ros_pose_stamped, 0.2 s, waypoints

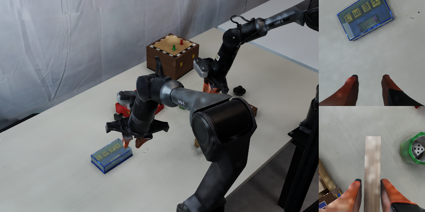R 315 -107 97, 14 30 -94, 88 -48 -2, 17. L 271 268 157, 30 10 -95, -46 -86 -23, 25. Camera -301 715 870, 56 -54 -63, -70 -72 0
right_pose: {position: {x: 0.3146, y: -0.1065, z: 0.0974}, orientation: {x: -0.848, y: -0.502, z: -0.142, w: 0.095}}
right_gripper: {position: 0.0172}
left_pose: {position: {x: 0.2708, y: 0.2677, z: 0.1569}, orientation: {x: -0.955, y: 0.252, z: -0.132, w: 0.088}}
left_gripper: {position: 0.0251}

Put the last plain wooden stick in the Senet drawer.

right_pose: {position: {x: 0.2860, y: -0.0840, z: 0.1572}, orientation: {x: -0.797, y: -0.566, z: -0.183, w: 0.106}}
right_gripper: {position: 0.0021}
left_pose: {position: {x: 0.2709, y: 0.2678, z: 0.1571}, orientation: {x: -0.955, y: 0.252, z: -0.132, w: 0.088}}
left_gripper: {position: 0.0243}
